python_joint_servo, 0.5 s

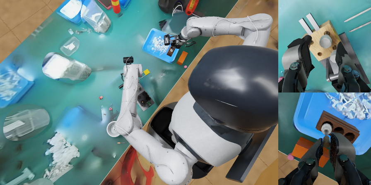R joints -6 -8 -14 -98 -18 -18 46, 370 -409 127, 20 17 -96, 64 -77 0, 11. L joints 24 -89 -14 -60 37 12 -70, 473 -34 105, 20 -9 -97, -69 -72 -8, 35. Camera 215 203 1179, 12 -16 -98, -77 -63 1
right.servo_j([-0.097, -0.135, -0.247, -1.717, -0.311, -0.307, 0.800])
right.gripper.move(0.011)
left.servo_j([0.422, -1.546, -0.245, -1.044, 0.645, 0.204, -1.229])
left.gripper.move(0.035)

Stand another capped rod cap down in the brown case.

right.servo_j([-0.113, -0.155, -0.258, -1.704, -0.326, -0.289, 0.779])
right.gripper.move(0.000)
left.servo_j([0.425, -1.562, -0.215, -0.999, 0.621, 0.193, -1.185])
